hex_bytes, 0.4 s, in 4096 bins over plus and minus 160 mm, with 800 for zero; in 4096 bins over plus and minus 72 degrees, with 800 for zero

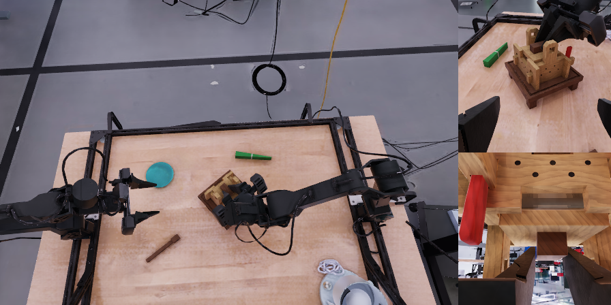R -16 876 303, -53 61 59, -75 -1 -66, 19. L -228 821 259, 90 38 20, 22 -1 -98, 78. Camera 996, -1 90 44, 100 1 0

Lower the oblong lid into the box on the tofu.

83E801830800800800EDD80080080080080080016B
